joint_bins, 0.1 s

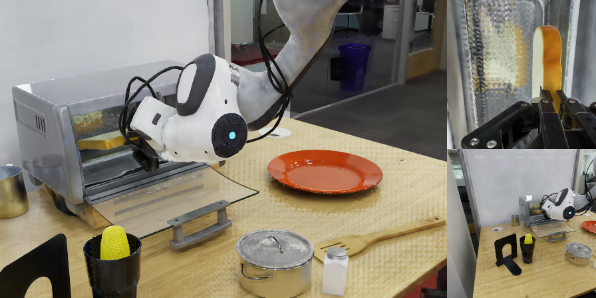R joints -11 38 2 -98 -142 144 61, 798 -187 134, 81 -51 -28, -24 14 -96, 10. Camera 234 798 519, 32 -88 -34, -94 -34 0

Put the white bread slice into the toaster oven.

128 128 128 128 127 128 129 79
